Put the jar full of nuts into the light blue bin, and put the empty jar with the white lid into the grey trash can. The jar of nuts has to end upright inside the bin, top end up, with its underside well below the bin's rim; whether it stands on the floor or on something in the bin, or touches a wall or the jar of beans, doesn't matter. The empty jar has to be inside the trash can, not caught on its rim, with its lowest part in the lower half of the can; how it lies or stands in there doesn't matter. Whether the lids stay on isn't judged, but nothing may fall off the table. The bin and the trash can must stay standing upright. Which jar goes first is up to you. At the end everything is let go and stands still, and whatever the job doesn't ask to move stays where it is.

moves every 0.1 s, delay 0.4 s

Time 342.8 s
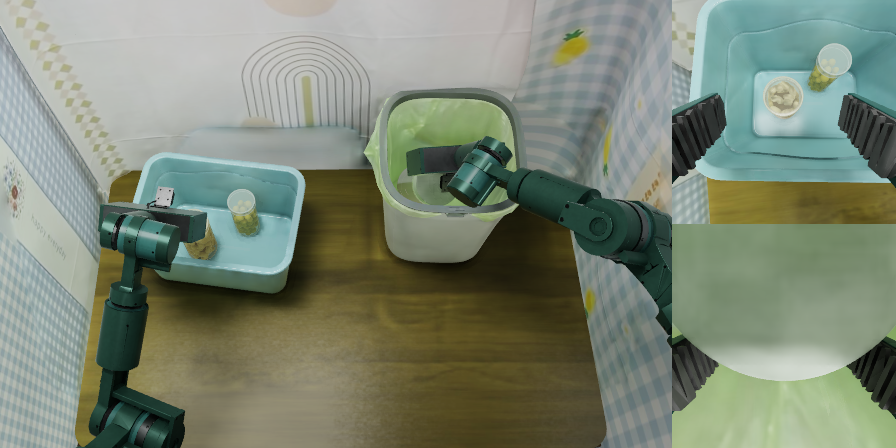C564 R548783420483587546402489483079e591677335 L429772390506586550599501487080e423746295

hold
hold
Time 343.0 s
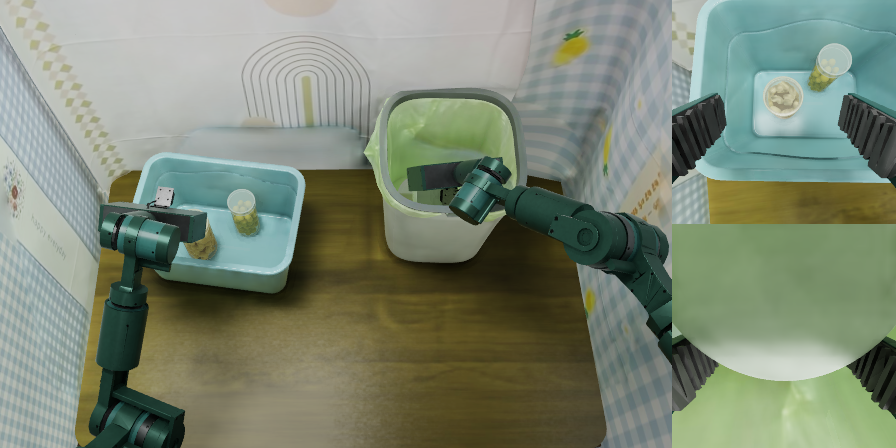C564 R549788420482587546402489482079e591681335 L429772390506586550599501487080e423746295

R500504500
R500507501
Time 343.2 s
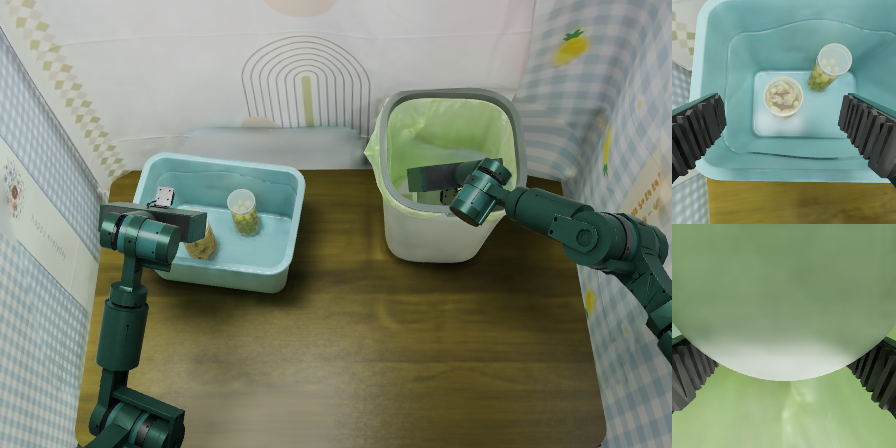C564 R549788420482587547402489482079e591681335 L429772390506586550599501487080e423746295

R500509500
R500509499
R500506499
R499506500499501500500
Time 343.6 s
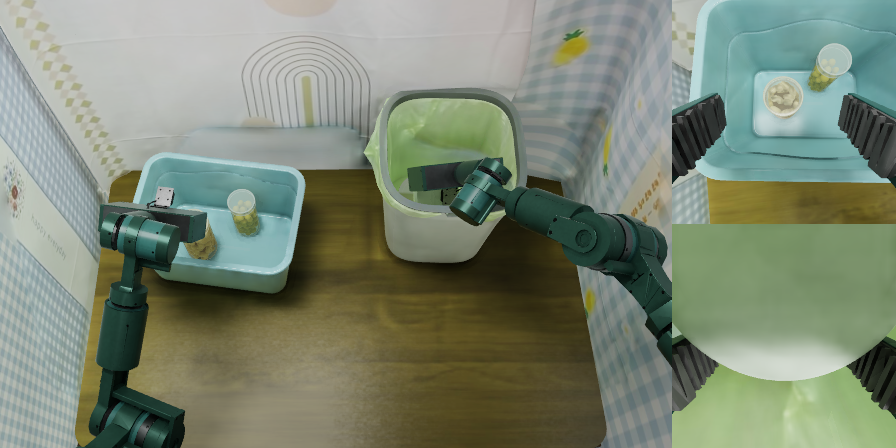C564 R549789421482586547402490481079e591683334 L429772390506586550599501487080e423746295

R499506500
R500506499
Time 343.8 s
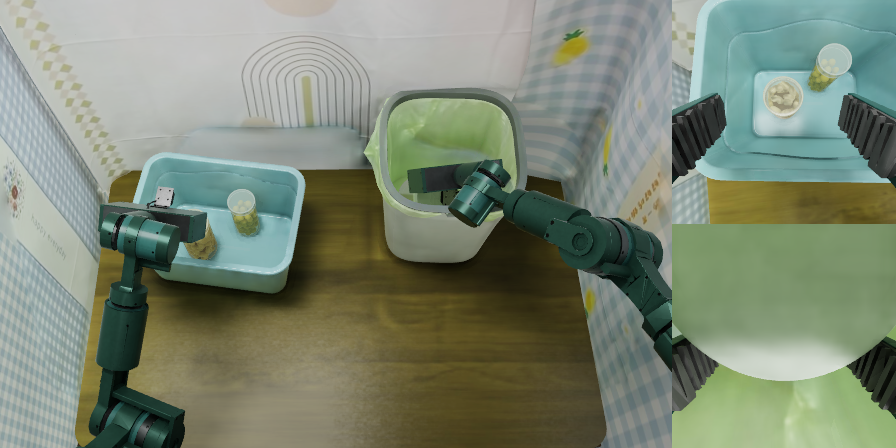C564 R549791421482586547402490481079e590685334 L429772390506586550599501487080e423746295

R500504499500500500514
hold
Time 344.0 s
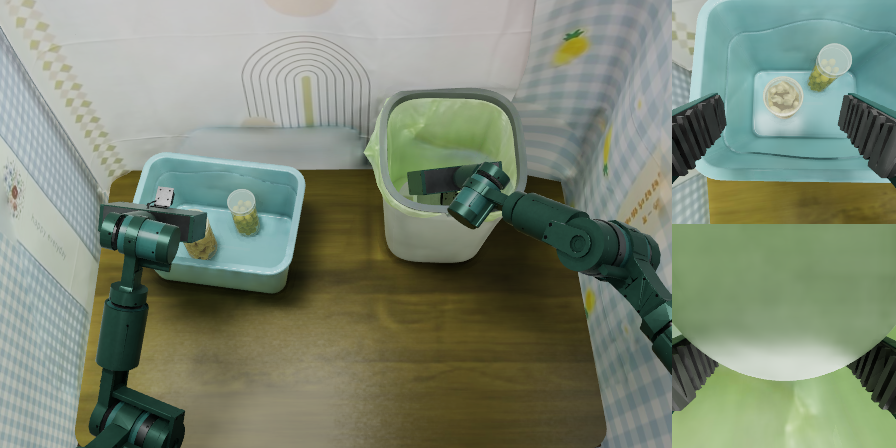C564 R549791421482586547402490482079e590686334 L429772390506586550599501487080e423746295

hold
hold
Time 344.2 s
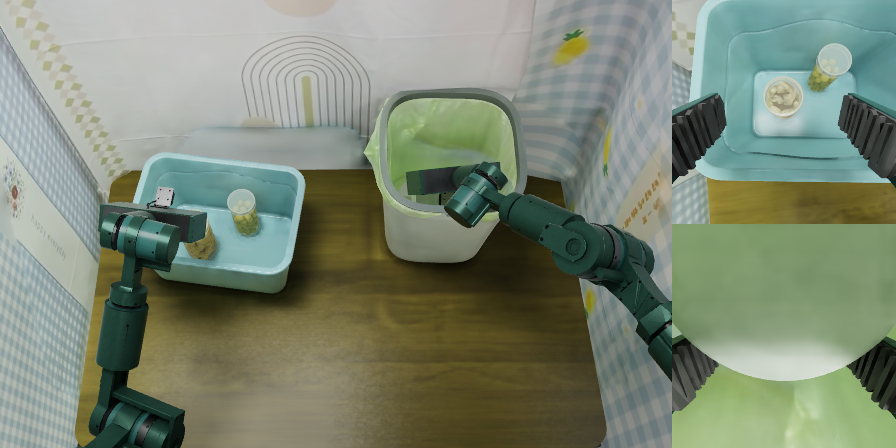C564 R549792421482587547402490482079e589688333 L429772390506586550599501487080e423746295

hold
R500494500
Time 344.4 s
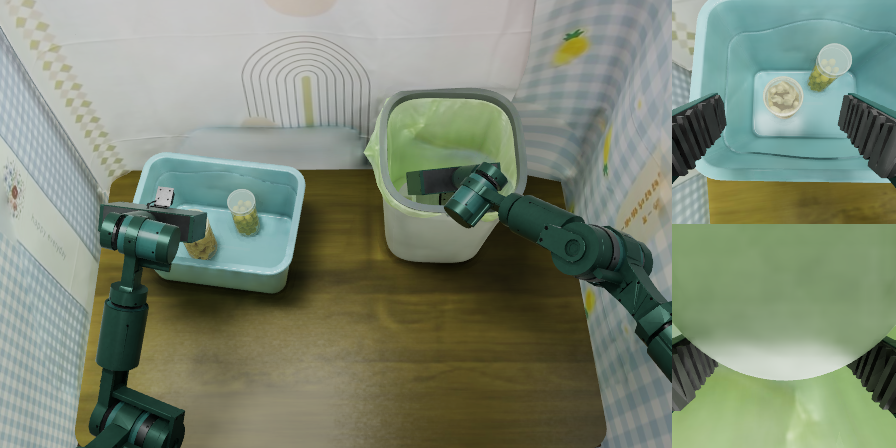C564 R549793421482586547402490482080e589688333 L429772390506586550599501487080e423746295

R500488500
R501486501
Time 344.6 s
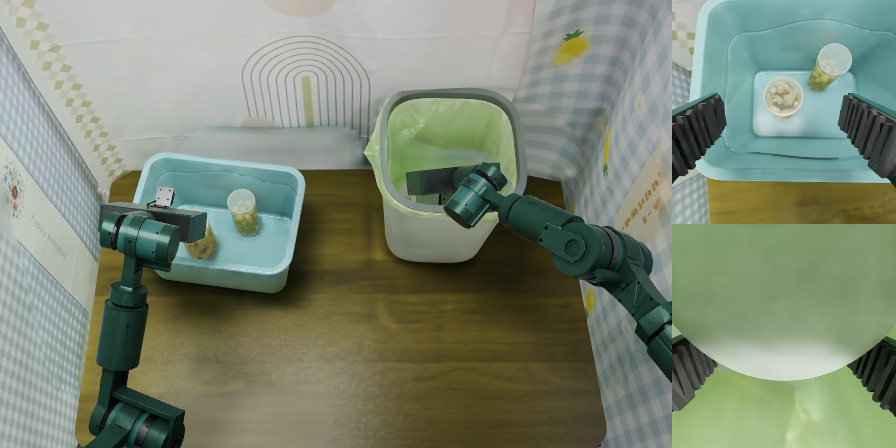C564 R549793421482586547402489482080e589688333 L429772390506586550599501487080e423746295

R501487501
R500493501
R500498501
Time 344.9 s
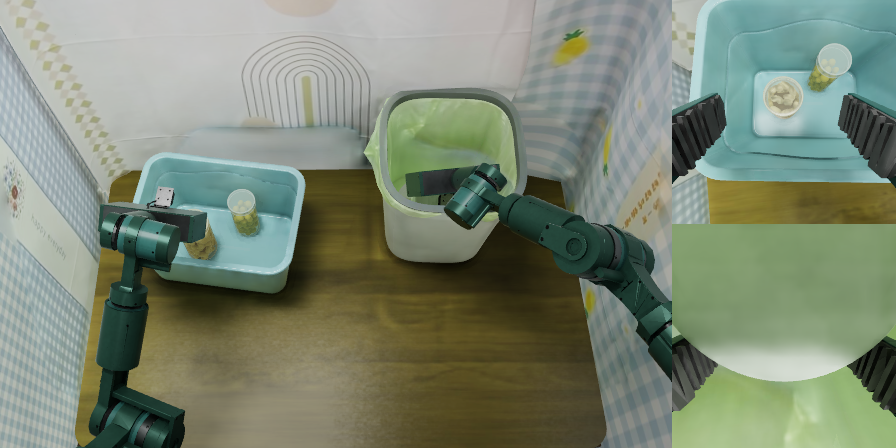C564 R548792419482587546402489483080e590686334 L429772390506586550599501487080e423746295

hold
hold
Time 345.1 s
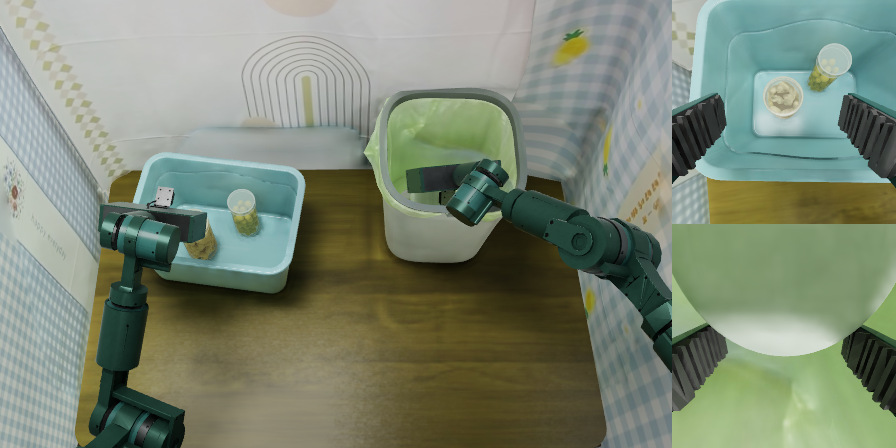C564 R549789420482587546402489483080e590684334 L429772390506586550599501487080e423746295

R499489501e500490501
R498461500498500499500e501465502
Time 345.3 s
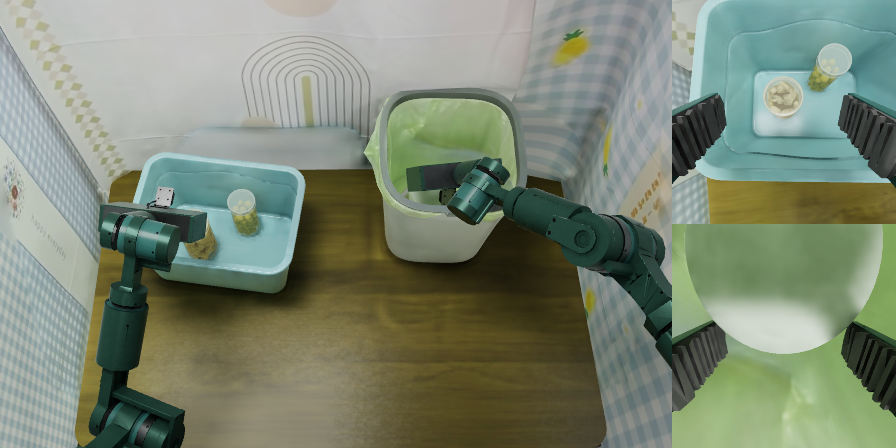C564 R549788420482587546402489483080e590682334 L429772390506586550599501487080e423746295

R499429496495501499500e504438500
R503410488494502499500e508421495
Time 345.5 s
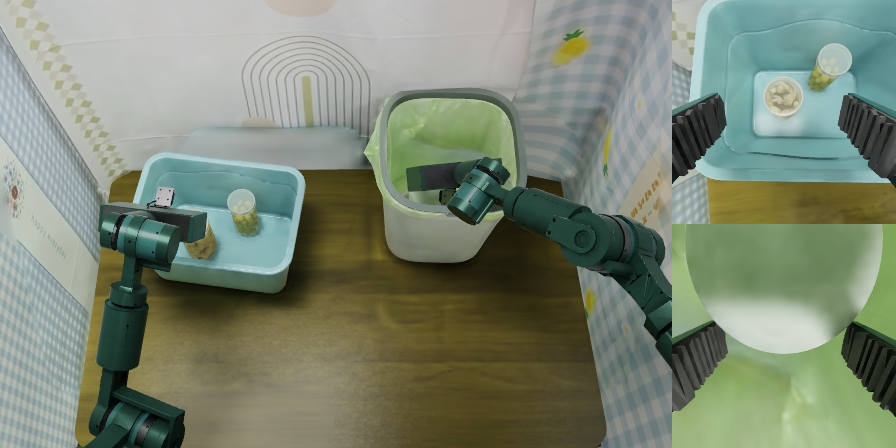C564 R549788420482587546402489483080e590682334 L429772390506586550599501487080e423746295

R508409480494502498500e510419487
R510423476495501498500e510432483
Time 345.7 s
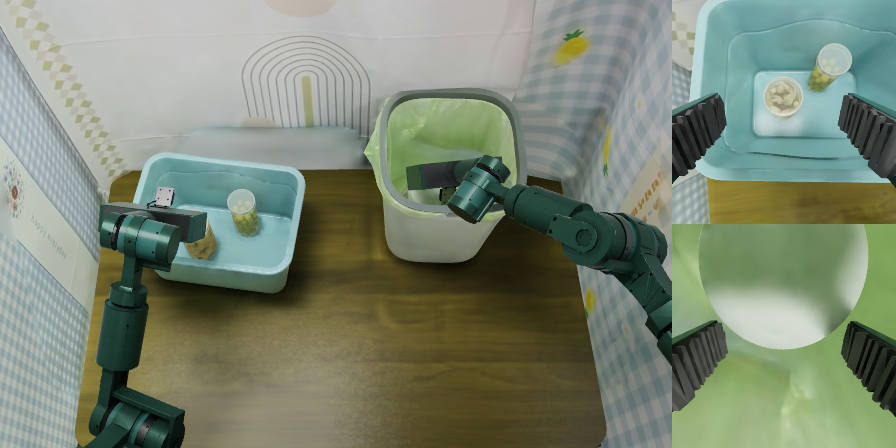C564 R548784419482587545402489483080e590678335 L429772390506586550599501487080e423746295

R507451482497500499500e508457486
R503480494e503484494
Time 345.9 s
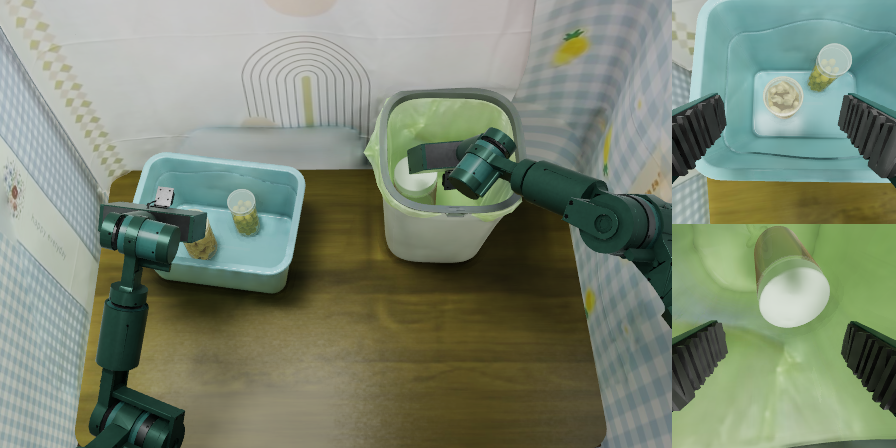C564 R548762417484590540402489485080e592659334 L429772390506586550599501487080e423746295

R501496499
hold
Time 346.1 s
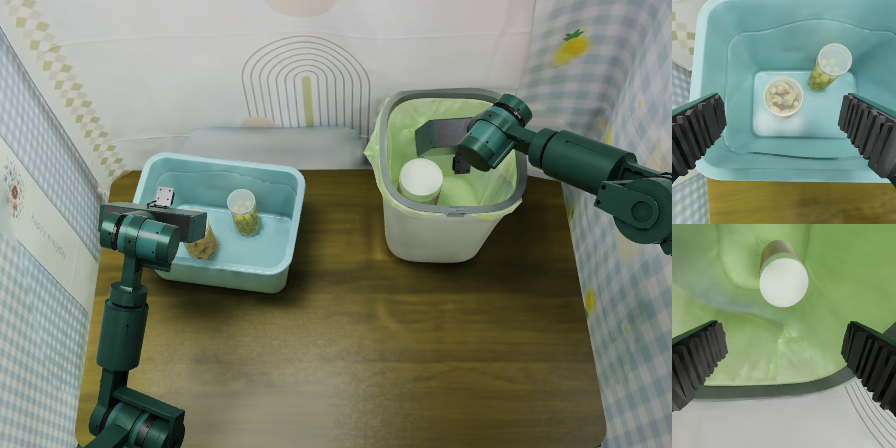C564 R550749413485591538402490486080e593648332 L429772390506586550599501487080e423746295

hold
hold
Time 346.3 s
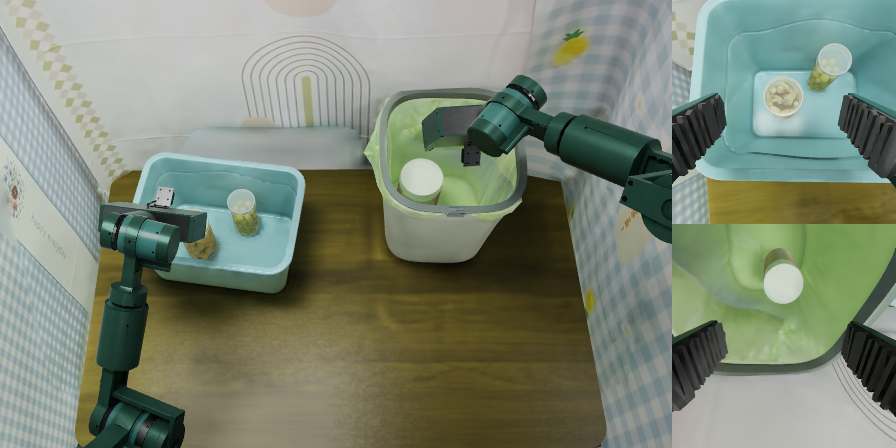C564 R551741410486592536401490486080e595640329 L429772390506586550599501487080e423746295

hold
hold
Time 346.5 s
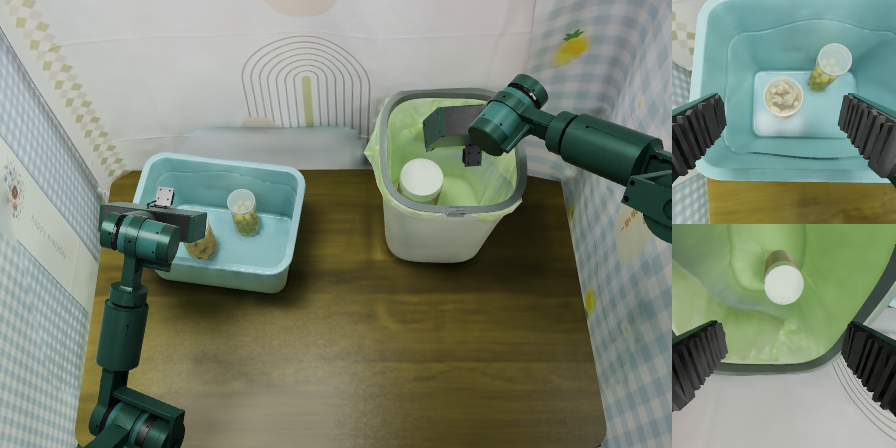C564 R551741410486592536401490486080e595639329 L429772390506586550599501487080e423746295

hold
hold
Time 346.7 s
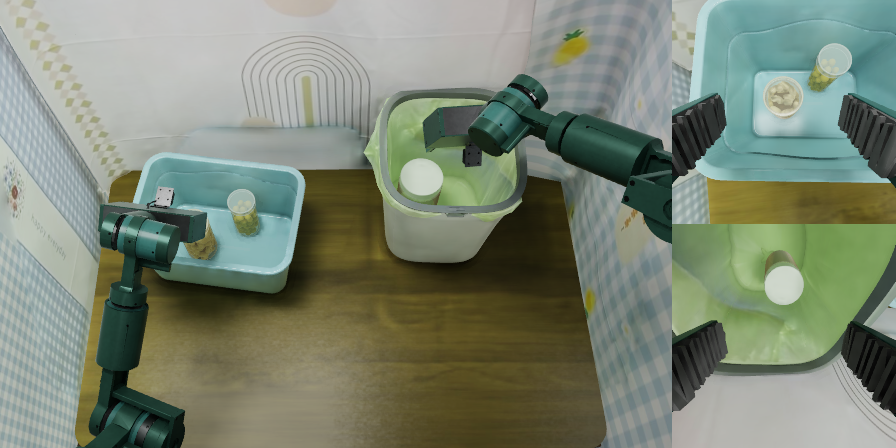C564 R551741410486592536401490486080e595639329 L429772390506586550599501487080e423746295

hold
hold
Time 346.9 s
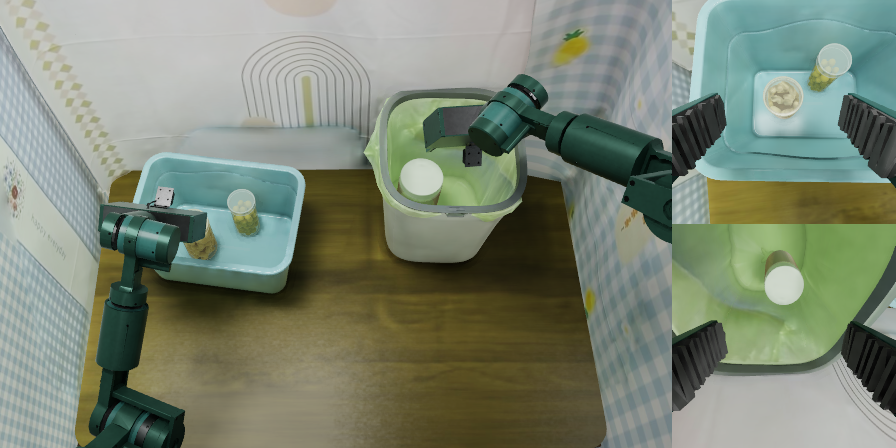C564 R551741410486592536401490486080e595639329 L429772390506586550599501487080e423746295

hold
hold
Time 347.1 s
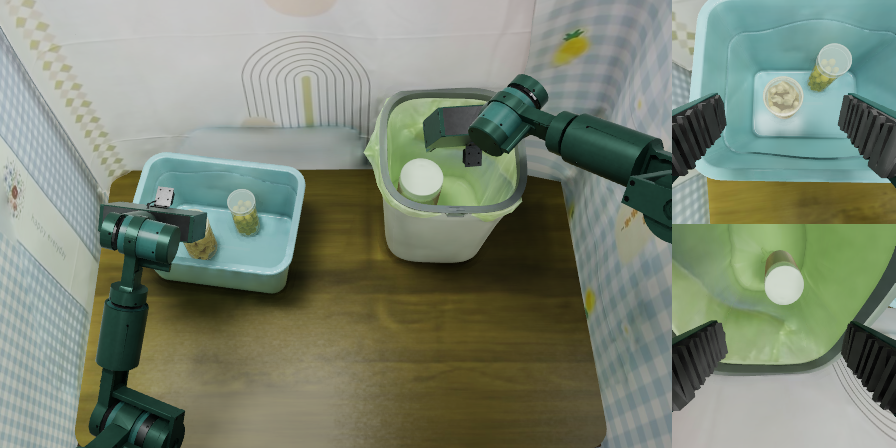C564 R551741410486592536401490486080e595639329 L429772390506586550599501487080e423746295

hold
hold
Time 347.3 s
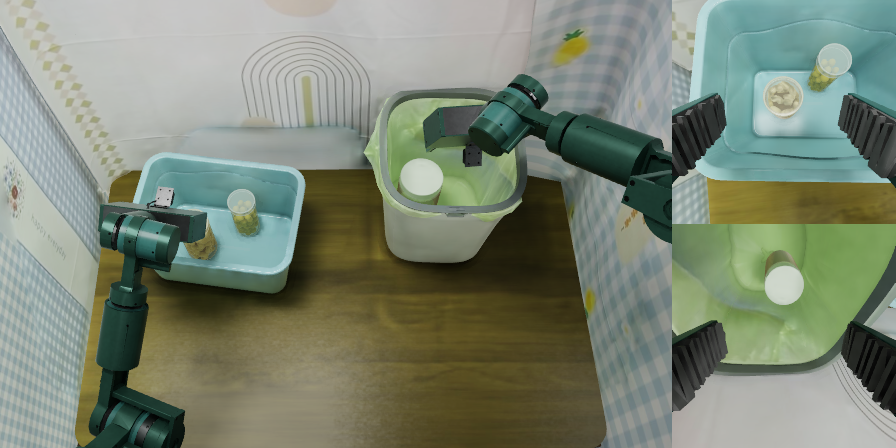C564 R551741410486592536401490486080e595639329 L429772390506586550599501487080e423746295

hold
hold
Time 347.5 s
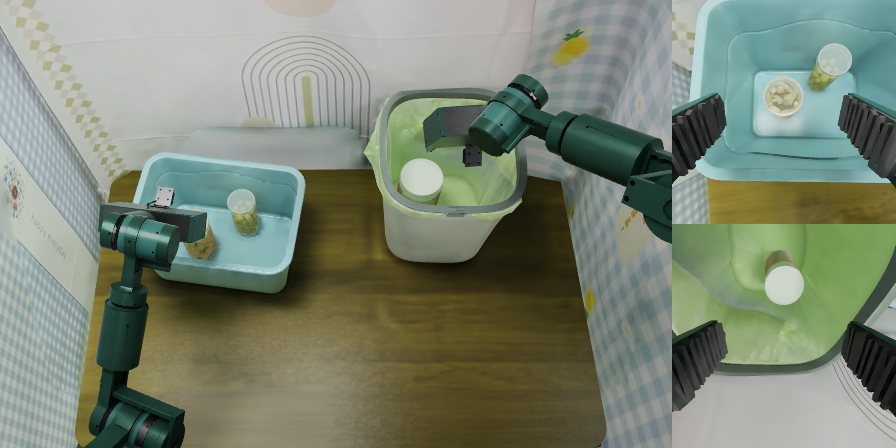C564 R551741410486592536401490486080e595639329 L429772390506586550599501487080e423746295

done
